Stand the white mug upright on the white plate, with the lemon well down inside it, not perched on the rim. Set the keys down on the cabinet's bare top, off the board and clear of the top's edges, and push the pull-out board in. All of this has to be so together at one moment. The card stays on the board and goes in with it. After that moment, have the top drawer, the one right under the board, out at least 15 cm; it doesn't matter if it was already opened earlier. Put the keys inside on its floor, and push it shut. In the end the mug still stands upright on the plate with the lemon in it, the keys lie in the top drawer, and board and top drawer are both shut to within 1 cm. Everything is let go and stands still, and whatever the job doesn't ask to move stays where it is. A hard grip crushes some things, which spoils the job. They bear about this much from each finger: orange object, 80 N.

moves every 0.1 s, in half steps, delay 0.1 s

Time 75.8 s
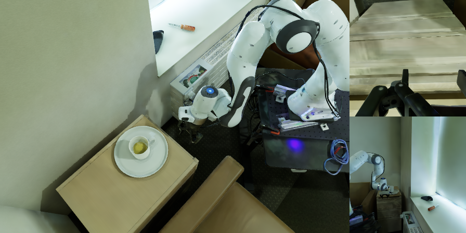C563 R511767357476595479567500426078e588622398

R532466516504496496510
R526488510503496494500
R523494507
R517494508
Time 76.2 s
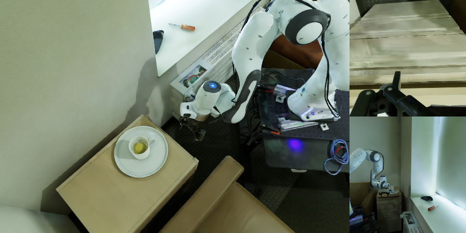C563 R514764358478595479567500426088e591617399

R512490508
R506490508
R503492503
R501494499
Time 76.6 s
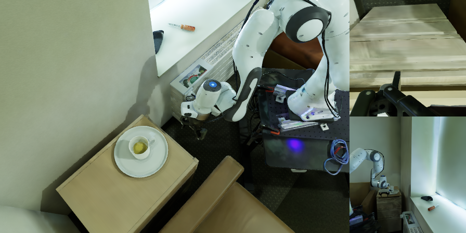C563 R515763359479596480569499427088e592616401

hold
hold
hold
hold
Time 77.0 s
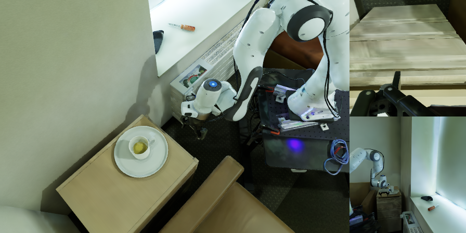C563 R515763359480596480568499427088e592616401

hold
hold
hold
hold
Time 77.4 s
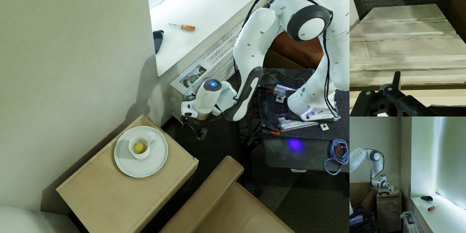C563 R516763358480596480568499427088e592616401

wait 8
R497502503
R497502503
R497502503
R497502503
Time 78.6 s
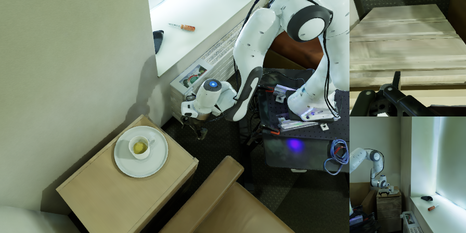C563 R516763358480596480568499427088e592616401

done
